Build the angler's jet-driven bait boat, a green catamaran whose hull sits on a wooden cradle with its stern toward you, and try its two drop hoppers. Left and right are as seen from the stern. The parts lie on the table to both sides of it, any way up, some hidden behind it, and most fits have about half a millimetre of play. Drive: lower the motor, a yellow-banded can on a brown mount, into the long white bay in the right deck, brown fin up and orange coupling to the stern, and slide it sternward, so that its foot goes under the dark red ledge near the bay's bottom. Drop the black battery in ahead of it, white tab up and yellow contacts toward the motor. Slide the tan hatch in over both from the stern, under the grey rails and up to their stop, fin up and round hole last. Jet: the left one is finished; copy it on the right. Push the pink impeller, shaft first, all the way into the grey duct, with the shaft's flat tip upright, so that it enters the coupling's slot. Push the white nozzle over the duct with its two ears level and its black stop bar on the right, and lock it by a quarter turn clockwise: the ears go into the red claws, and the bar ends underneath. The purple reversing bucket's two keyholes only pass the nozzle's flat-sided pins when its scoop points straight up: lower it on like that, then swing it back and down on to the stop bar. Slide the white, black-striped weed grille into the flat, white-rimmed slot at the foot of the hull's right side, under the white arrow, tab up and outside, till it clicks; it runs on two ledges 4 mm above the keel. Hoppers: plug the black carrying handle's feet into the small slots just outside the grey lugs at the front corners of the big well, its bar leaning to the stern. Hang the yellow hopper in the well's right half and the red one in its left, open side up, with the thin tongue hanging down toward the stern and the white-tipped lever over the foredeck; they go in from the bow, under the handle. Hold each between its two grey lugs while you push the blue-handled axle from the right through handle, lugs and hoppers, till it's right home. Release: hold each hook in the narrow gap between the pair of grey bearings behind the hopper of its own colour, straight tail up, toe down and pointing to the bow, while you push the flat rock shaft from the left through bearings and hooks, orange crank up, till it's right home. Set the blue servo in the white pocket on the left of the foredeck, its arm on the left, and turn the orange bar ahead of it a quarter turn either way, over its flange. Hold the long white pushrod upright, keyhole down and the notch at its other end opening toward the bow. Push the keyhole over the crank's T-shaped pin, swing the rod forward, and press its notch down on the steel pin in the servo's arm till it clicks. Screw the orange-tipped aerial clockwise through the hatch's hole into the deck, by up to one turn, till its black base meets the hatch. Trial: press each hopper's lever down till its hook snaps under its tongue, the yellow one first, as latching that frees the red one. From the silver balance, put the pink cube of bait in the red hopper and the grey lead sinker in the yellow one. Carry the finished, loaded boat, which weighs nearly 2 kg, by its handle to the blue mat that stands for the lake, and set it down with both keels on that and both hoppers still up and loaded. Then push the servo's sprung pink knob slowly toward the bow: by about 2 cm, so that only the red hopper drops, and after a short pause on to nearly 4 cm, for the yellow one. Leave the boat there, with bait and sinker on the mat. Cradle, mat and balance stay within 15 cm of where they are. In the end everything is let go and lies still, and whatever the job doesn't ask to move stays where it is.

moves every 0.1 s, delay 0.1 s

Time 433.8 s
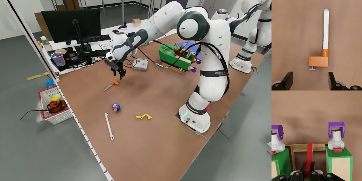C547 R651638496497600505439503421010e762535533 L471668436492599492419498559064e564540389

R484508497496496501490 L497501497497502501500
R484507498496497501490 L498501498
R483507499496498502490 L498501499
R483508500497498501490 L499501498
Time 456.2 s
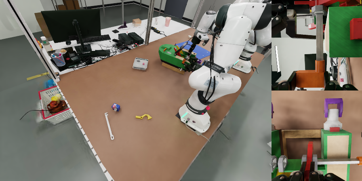C547 R637643502496600502442499419010e751544536 L617643477432497574497600502049e627535405

hold
L502499502
L504499504499499500490
L506500506
L506500507
L506501508
L506501508
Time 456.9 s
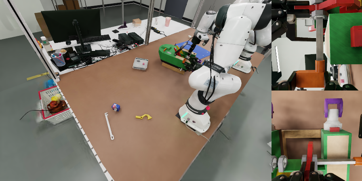C547 R637643502496600502442499419010e751544536 L619642479432497573496600501049e627535405

L507501508
L505501506
L504501504
L502500502
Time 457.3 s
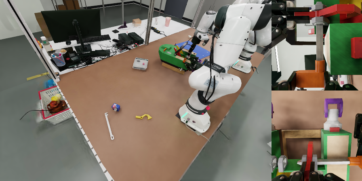C547 R637643502496600502442499419010e751544536 L620643481432497573497600501049e628536406

hold
hold
hold
R500500500501500499518 L501500500500501500515
R500500500501500499518 L501500500500501500515
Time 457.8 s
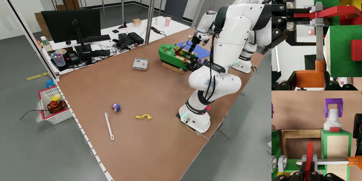C547 R637643502496600502442499419010e751544536 L621643482432497573497600501049e628536406

R500500500501500499517 L501500500500500500515
R500500500501500499509 L500500499500500500510
hold
hold
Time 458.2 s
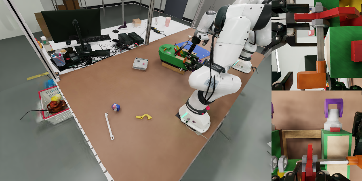C547 R638643503497600502442500419028e751544536 L621643482432497573496600501064e628536406

hold
R498500499
R498501500
R498502500
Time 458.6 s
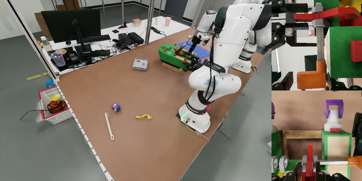C547 R638642502497600502442500419028e751544536 L621643482432497573496600501064e628536406

R498502501
R498502501
R498491501 L505499488
R498479501 L511499476
R498469501 L506492465
R500462500 L499484459
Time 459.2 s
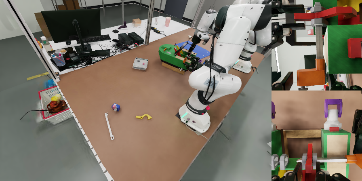C547 R637640503497600503442501419028e751544536 L622643479432498573496600500064e629536405

R502470499 L485478459501498499500
R504480498 L472473462502496499500
R506490498 L460478471500492498500
R506496498 L452485478498489497500
